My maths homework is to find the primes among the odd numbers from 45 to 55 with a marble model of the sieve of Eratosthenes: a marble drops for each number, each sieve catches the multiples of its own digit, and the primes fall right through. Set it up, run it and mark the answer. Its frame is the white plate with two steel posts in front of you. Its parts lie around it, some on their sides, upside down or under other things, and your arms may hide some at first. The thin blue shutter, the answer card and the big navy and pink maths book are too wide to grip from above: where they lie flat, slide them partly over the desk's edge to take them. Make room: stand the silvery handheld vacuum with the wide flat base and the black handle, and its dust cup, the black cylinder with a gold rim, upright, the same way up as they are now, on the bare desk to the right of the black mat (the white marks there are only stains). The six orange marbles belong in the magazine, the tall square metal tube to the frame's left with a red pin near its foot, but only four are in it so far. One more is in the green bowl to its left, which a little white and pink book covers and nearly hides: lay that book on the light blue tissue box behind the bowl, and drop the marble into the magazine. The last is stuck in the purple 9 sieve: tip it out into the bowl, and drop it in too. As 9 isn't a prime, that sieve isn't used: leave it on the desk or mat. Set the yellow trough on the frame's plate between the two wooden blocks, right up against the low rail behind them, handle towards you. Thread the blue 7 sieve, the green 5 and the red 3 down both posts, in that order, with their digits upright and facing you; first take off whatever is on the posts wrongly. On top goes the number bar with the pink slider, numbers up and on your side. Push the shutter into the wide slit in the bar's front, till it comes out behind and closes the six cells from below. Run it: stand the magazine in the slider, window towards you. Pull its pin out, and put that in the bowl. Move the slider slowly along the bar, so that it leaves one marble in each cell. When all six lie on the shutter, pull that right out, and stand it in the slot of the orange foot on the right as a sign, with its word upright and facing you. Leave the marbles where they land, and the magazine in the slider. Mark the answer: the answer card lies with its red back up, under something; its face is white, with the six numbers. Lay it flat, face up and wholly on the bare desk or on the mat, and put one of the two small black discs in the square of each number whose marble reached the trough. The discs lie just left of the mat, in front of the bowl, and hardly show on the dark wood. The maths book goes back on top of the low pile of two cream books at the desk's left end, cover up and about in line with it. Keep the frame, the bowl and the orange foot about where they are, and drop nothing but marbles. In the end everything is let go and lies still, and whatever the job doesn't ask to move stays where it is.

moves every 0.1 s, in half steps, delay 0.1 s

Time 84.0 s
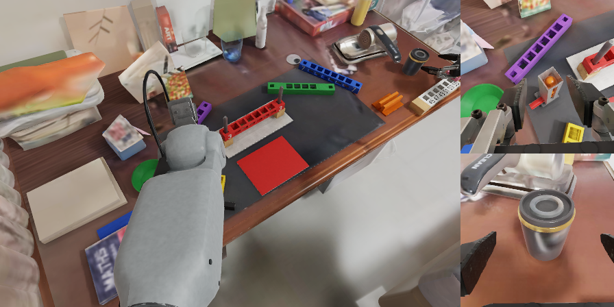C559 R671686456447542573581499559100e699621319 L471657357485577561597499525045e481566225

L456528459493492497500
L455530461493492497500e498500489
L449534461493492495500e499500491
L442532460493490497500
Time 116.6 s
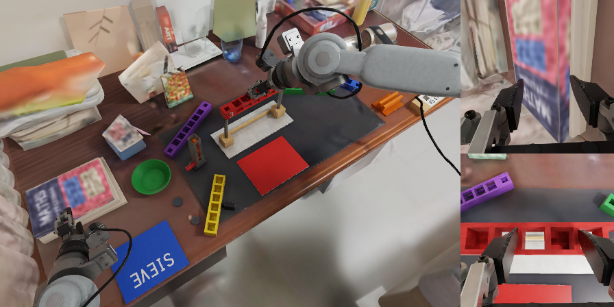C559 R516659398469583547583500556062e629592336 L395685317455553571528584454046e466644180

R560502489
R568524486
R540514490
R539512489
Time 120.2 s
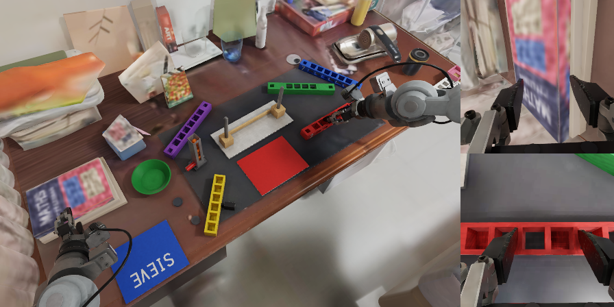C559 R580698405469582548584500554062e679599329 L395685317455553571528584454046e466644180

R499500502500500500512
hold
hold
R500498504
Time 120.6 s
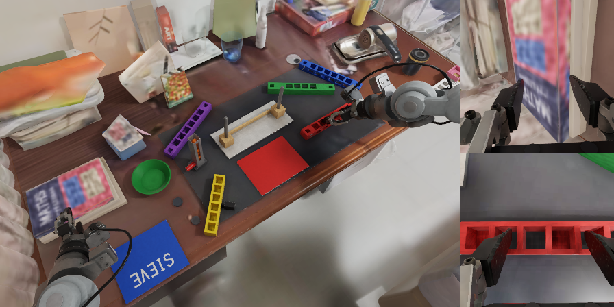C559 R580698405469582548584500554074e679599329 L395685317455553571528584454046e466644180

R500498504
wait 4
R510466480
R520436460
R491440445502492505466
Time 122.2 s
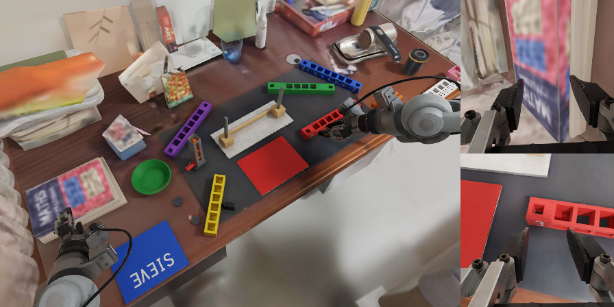C559 R567689384455579543572504569041e683596325 L395685317455553571528584454046e466644180

R444506440502480507500
R462504460502488505500
R462506460502488505500
R452504453502484507500
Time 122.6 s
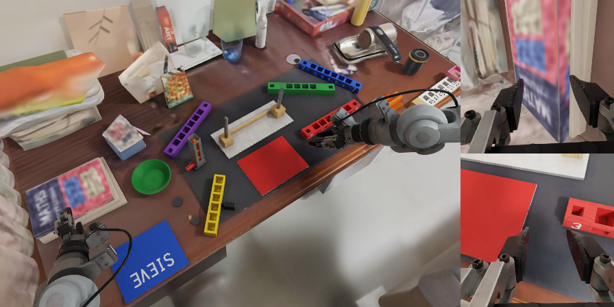C559 R559689375448576539565505576041e681596327 L395685317455553571528584454046e466644180

R444506440502482507500
R464504460502488505500
R463504458502486505500
R453504454504484506500
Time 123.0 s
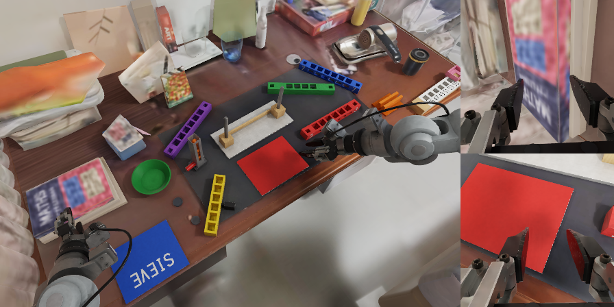C559 R550690367441572535556507582041e678597329 L395685317455553571528584454046e466644180

R444506440503482508500
R463504458502488505500
R465504458502488505500
R452502453503486508500
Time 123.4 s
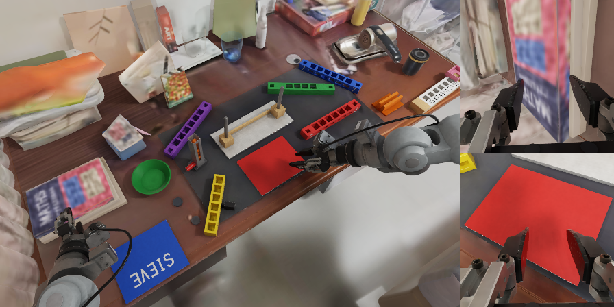C559 R541691359434569531548506588041e674598331 L395685317455553571528584454046e466644180

R444506440503482508500
R465504458502488505500e480516512
R464504460502490505500e480520512
R453504454505486508500
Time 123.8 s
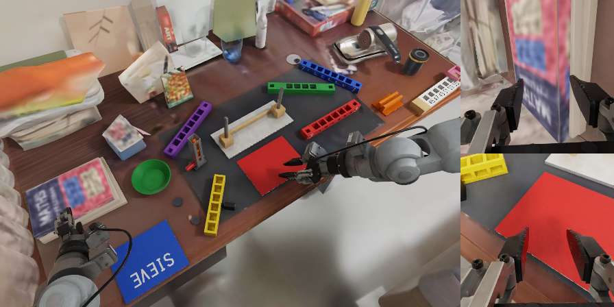C559 R533691350428565526539506592041e668600334 L395685317455553571528584454046e466644180

R446506440505482508500
R467506459502490505500
R464504460502490505500
R452502453505486508500
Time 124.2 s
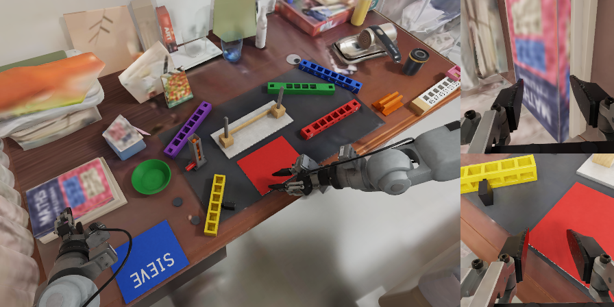C559 R524692342423560522531505595041e662603337 L395685317455553571528584454046e466644180

R447504447505484508500
R465504463504490506500
R470502471504492506500
R472502472504492506500
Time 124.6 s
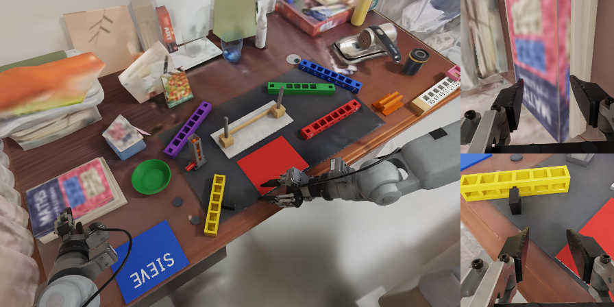C559 R516692333418555517522502598041e655605339 L395685317455553571528584454046e466644180

R474504473502492505500
R478502479501494503500
R482500485501496503500
R484498487e490514503
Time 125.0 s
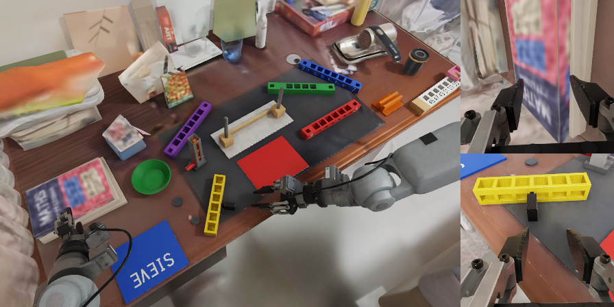C559 R511693329416553514517501599041e651607340 L395685317455553571528584454046e466644180

R487500489501498503500
R487500489503496503500
R489500489
R489502489501498503500
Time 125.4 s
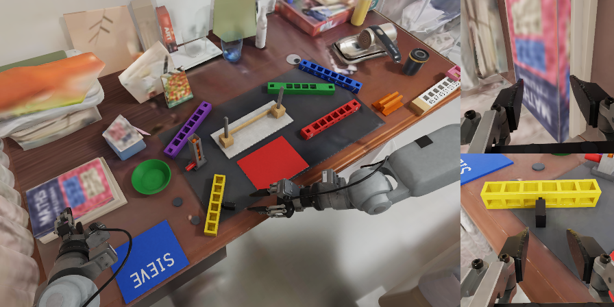C559 R509693326415551513515500599041e649609340 L395685317455553571528584454046e466644180

R491500490
R495500496
hold
hold
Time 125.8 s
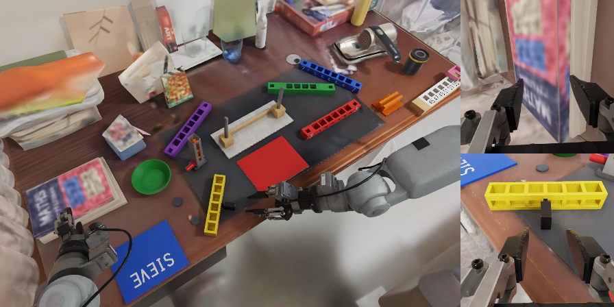C559 R507693325414550512514500599041e647610341 L395685317455553571528584454046e466644180

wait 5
R477510504
R461518506
R458520507
R467518509
R479510505
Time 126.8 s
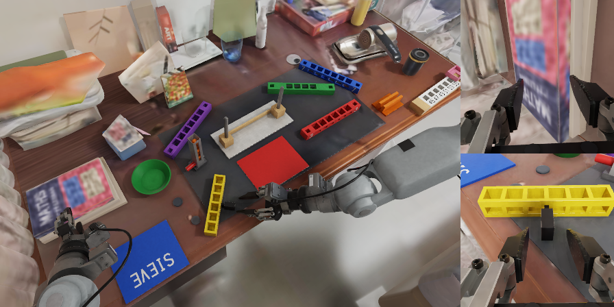C559 R501696326414550512514500599041e641612341 L395685317455553571528584454046e466644180

R484510502
R484510502
R484510502
R488508504
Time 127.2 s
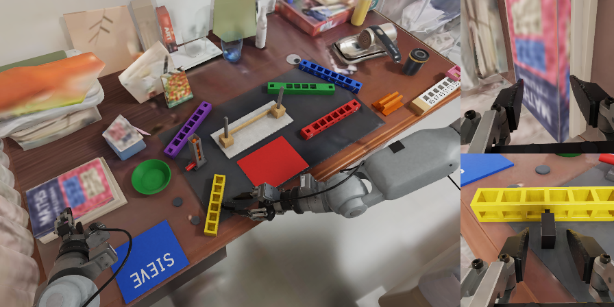C559 R497698327414550512514500599041e637614342 L395685317455553571528584454046e466644180

R489508502
R489508502
R487506501
R491504501
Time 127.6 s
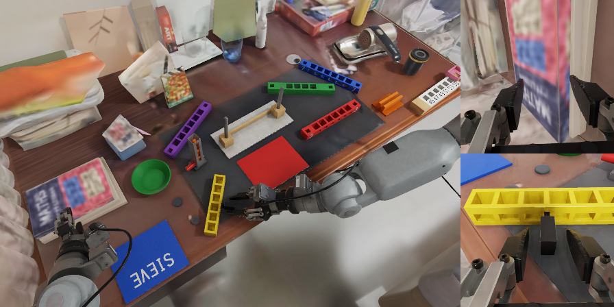C559 R495699327414550513514500599041e635615342 L395685317455553571528584454046e466644180

R496502499500498500460
R500502500500498500460
R502502501500500500472
R502502501500500500487
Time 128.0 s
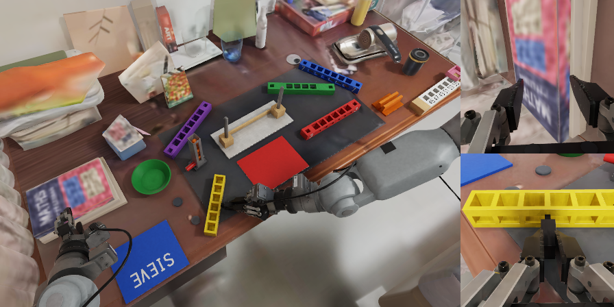C559 R494700327414550512514500599014e634615342 L395685317455553571528584454046e466644180

R502502501500500500487
R502502501500500500487
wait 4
R502468501
R502434501
R510430523500514500490
R523448545501528498490
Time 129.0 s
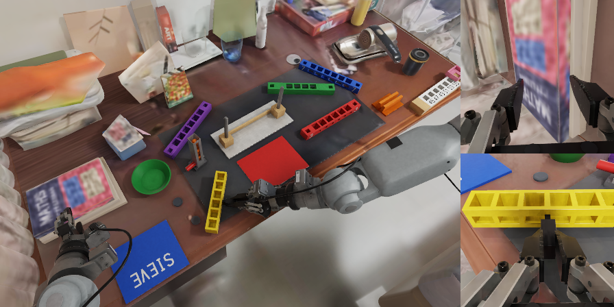C559 R495694329415551514516500599014e636612341 L395685317455553571528584454046e466644180

R521478528499518497490
R520484527500514500490
R531490548501522498490
R534490556501526498490
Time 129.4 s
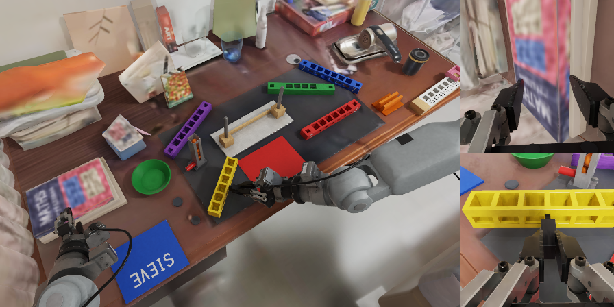C559 R500690338420553527532500595014e640609341 L395685317455553571528584454046e466644180

R531488553500524500490
R532492555500522500490e523510501
R536494561500522500490e525512501
R523496539499516502490
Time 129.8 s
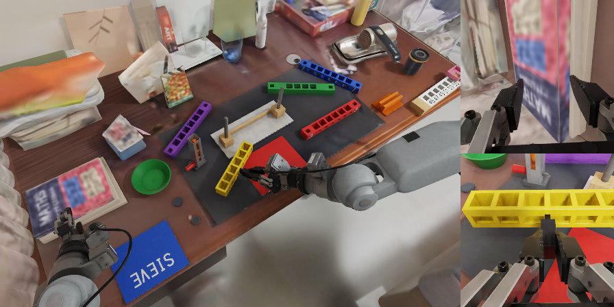C559 R508689350426554541548499588014e644610341 L395685317455553571528584454046e466644180

R523498539499516502490
R530500550499520502490
R536502563502524501490
R522500543502516501490
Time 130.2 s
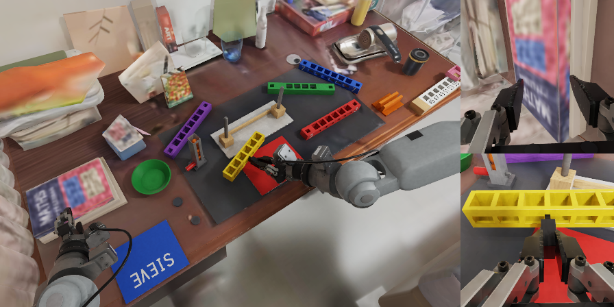C559 R514690360433553551560499580014e647611341 L395685317455553571528584454046e466644180

R523506541501518503490
R530510550501522503490
R532512551500522500490
R523506539502516501490
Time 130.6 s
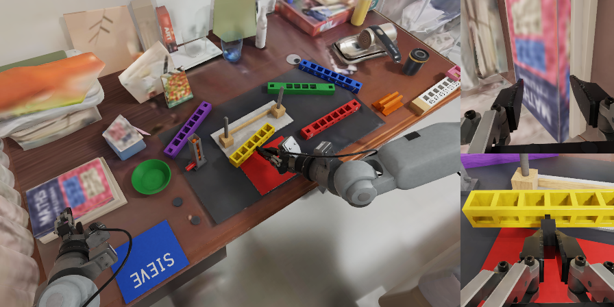C559 R520692369440553560571499571014e647614341 L395685317455553571528584454046e466644180

R514506529501514503490
R512508524501514503490
R509508521502512501490
R506504517502508501490
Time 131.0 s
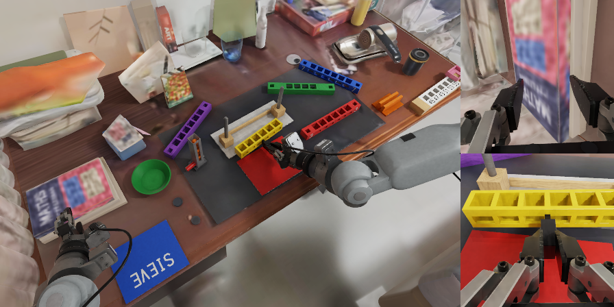C559 R524694376447552567578499563014e646616342 L395685317455553571528584454046e466644180

R503502514501506503490
R504502512501506503490
R505502510502506501490
R503502510502506501490
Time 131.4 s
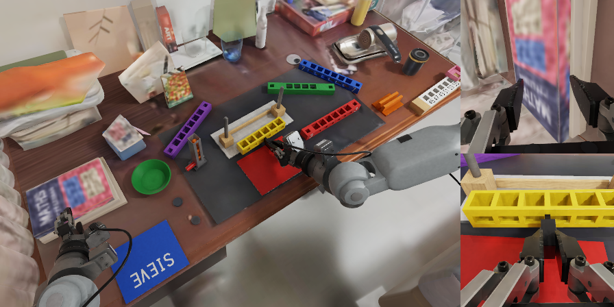C559 R526696378450551570581500559014e645617342 L395685317455553571528584454046e466644180

R502502511502506501490
R500500506
R497496503
R496496500
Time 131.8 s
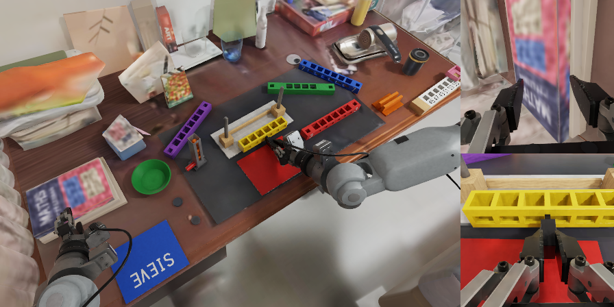C559 R527697380452551572583499556014e644618342 L395685317455553571528584454046e466644180

R497496501
R496496499
R496496499
R496496499
R496496499
R496496499
R498496499
R498496499
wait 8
R496504505
R493506508
R494510510
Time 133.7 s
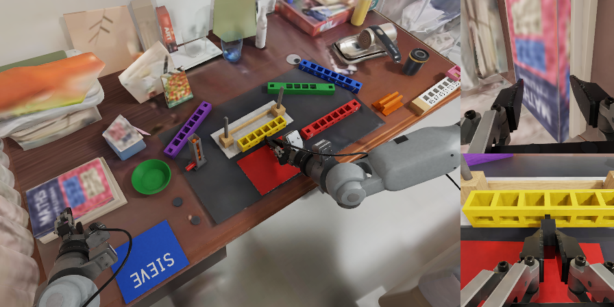C559 R526696380452550572583499556014e643618342 L395685317455553571528584454046e466644180

R494510510
R493508512
R492504514
R495504513
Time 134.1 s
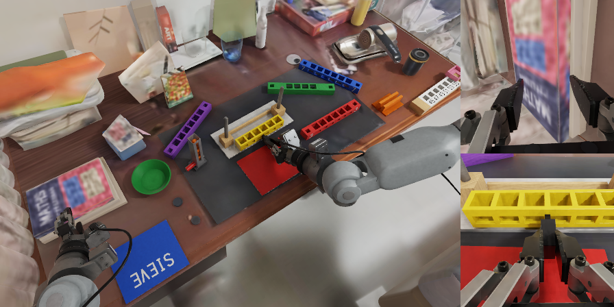C559 R524697382452550572583499556014e642619342 L395685317455553571528584454046e466644180

R496504511
R496504511
R496504511
R497504507
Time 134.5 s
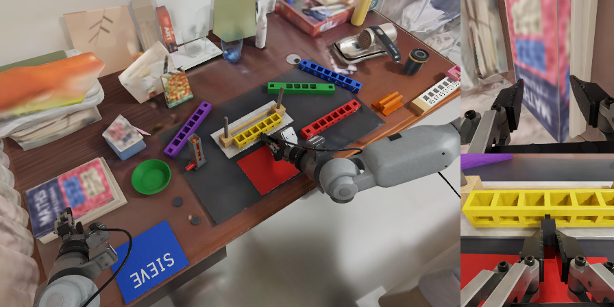C559 R523697384452550572583499556014e641619342 L395685317455553571528584454046e466644180

R499504504
R499504502
hold
R502504501
R502504501
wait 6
R495502509
R489502517
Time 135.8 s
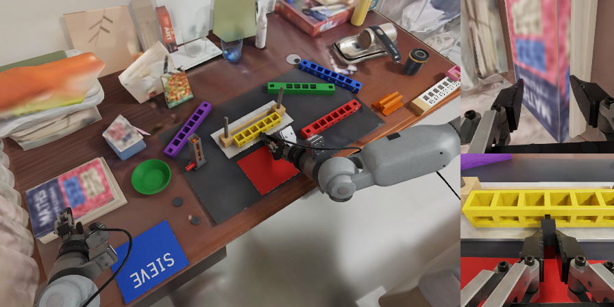C559 R523698385452550572583499556014e641619342 L395685317455553571528584454046e466644180

R490498515
R491498512
R489498511
R489498511
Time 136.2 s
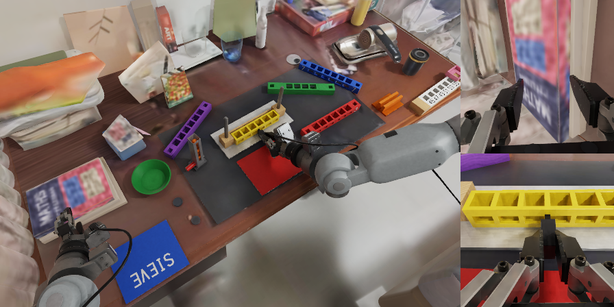C559 R521698388452550572583499556014e640619342 L395685317455553571528584454046e466644180

R490498509
R490500509
R490502509
R492500510
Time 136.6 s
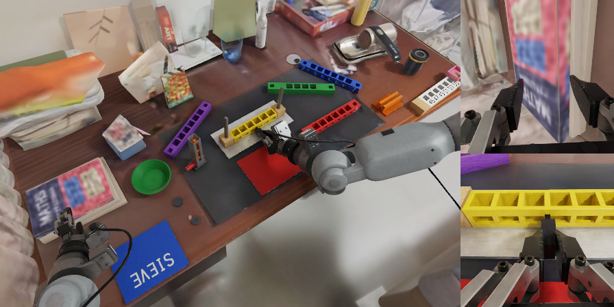C559 R519698390452550572583499556014e638620342 L395685317455553571528584454046e466644180

R496500505
R497500503
R497500503
R497500503
R497500503
R497500503
R497500503
R497500503
R497500503
R497500503
R497500503
R497500503
R497500503
R497498503499500502523
R497498503499500502523
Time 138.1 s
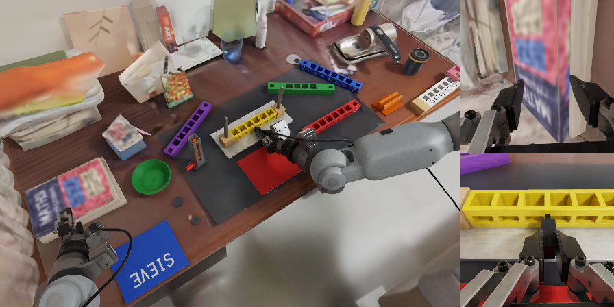C559 R519698390452551572583500556015e638620342 L395685317455553571528584454046e466644180

R499498502502500501519
R500502500500500500506
R501504498
R501504498
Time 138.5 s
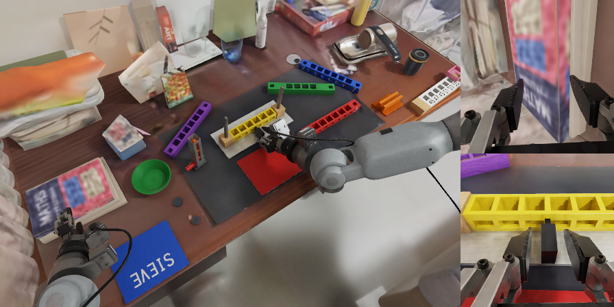C559 R519698391451550572583500556035e638620342 L395685317455553571528584454046e466644180

hold
R515488478
R530472456
R526470454
R539476472491508501538
R560476489485520501538
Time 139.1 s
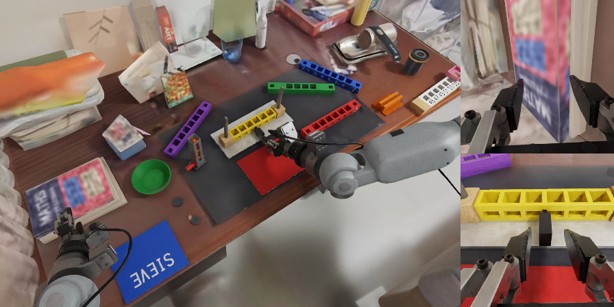C559 R524694385453551572584501554041e643617342 L395685317455553571528584454046e466644180

R540476496491514501528
R535482505489512500509
R556492517484520498500
R547482523489518500500
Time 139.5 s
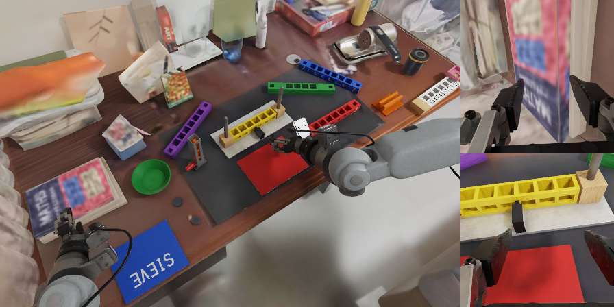C559 R535691385462559572590505543074e648615341 L395685317455553571528584454046e466644180

R543486523491516501500
R555492530487520499500
R555490534489520500500
R552486542491520501500
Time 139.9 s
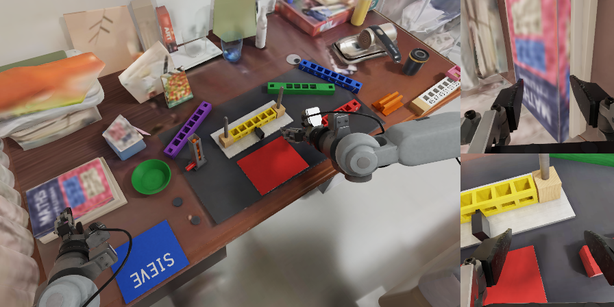C559 R545690391472565570595508530074e654613340 L395685317455553571528584454046e466644180

R556492543489522500500
R558488548491522501500
R556490550492522499500
R557492552492522499500
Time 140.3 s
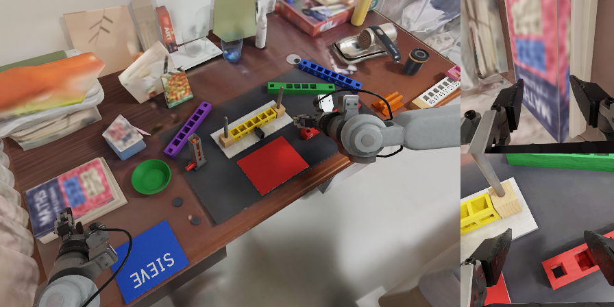C559 R556689399483571569598509515074e658612339 L395685317455553571528584454046e466644180

R554492553492522499500
R556494556492522499500
R553494557494522500500
R555494558494522500500
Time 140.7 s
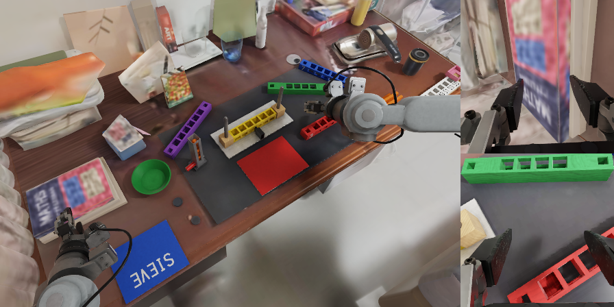C559 R567688409494575566600509500074e660612339 L395685317455553571528584454046e466644180

R551496556494522500500
R551496561494524498500
R548498559494522498500
R545500560494522498500
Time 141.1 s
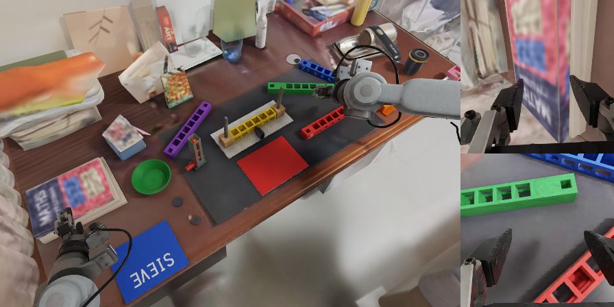C559 R577688420504578562598508484074e658612339 L395685317455553571528584454046e466644180

R546502563494524498500
R543500562494524498500
R542502563494526498500
R538502562495526496500
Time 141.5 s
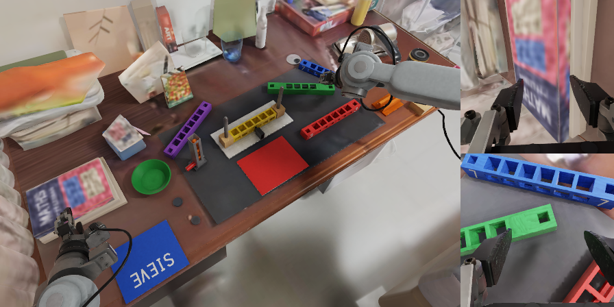C559 R586688432515581557595505468074e652613341 L395685317455553571528584454046e466644180

R535502554497524497500e448528508
R524502537498516499500e466526504
R516506530498514499500
R513504528499512497500
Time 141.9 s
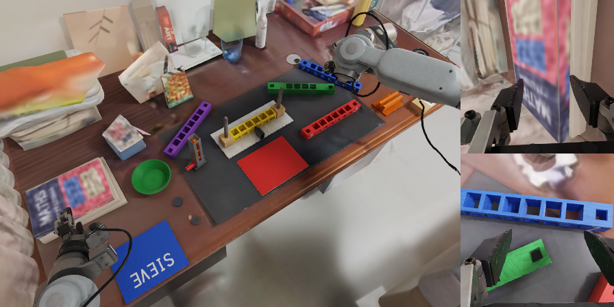C559 R592689441524582553589503455074e643617342 L395685317455553571528584454046e466644180

R510502525499510497500
R513502522498510499500
R510502519498508499500
R508502514498508499500e472520500
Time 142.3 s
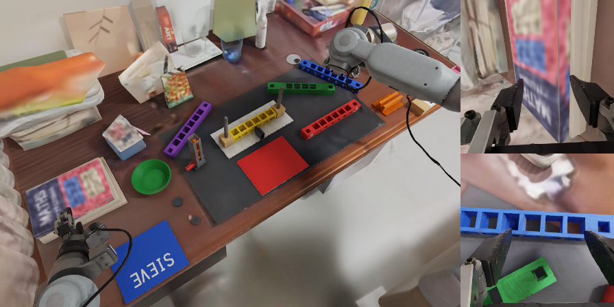C559 R593689446528582550586501450074e636618342 L395685317455553571528584454046e466644180

R508502514498508499500e475520499
R504504512498506499500
R506502513501506498500
R505500508
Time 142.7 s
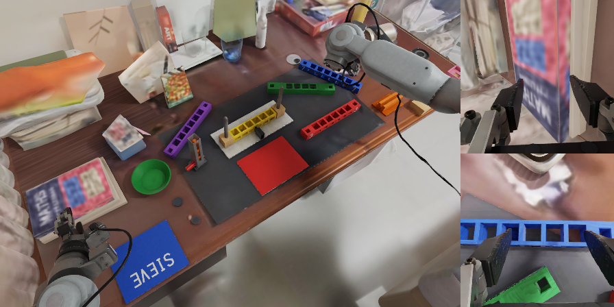C559 R594689449531582548584500446074e630621342 L395685317455553571528584454046e466644180

R503502503
hold
hold
hold
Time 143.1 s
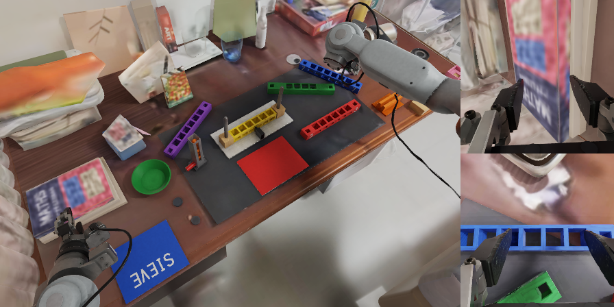C559 R595689450532582548583500445074e628621341 L395685317455553571528584454046e466644180

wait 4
R500514504
R500524506
R502528505
R502520505
R503516503
